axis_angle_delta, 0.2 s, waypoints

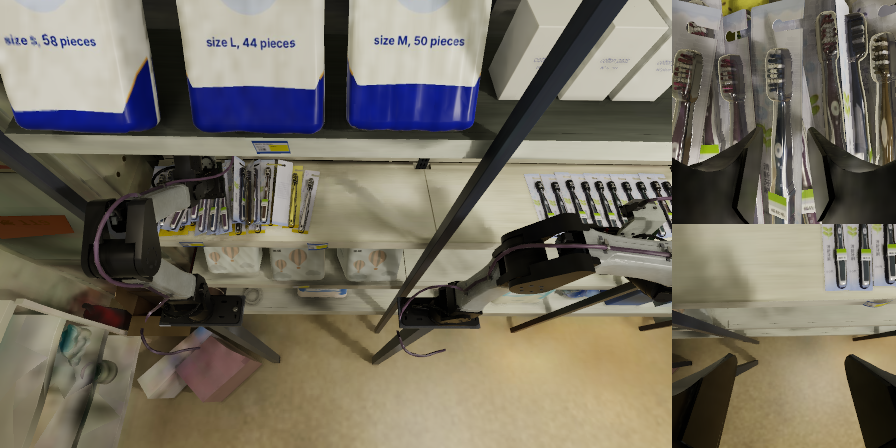R 99 -591 229, 82 -2 -58, -2 -100 0, 87. L 355 324 57, 70 2 -71, 2 -100 -1, 36. Camera -197 -26 898, 46 -1 -89, 1 -100 2

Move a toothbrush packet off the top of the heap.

right position: 0.0 0.0 0.0
left position: -0.2 -0.1 -0.5; rotation: 0.05 -1.00 0.05 0.1; gripper: 3.6
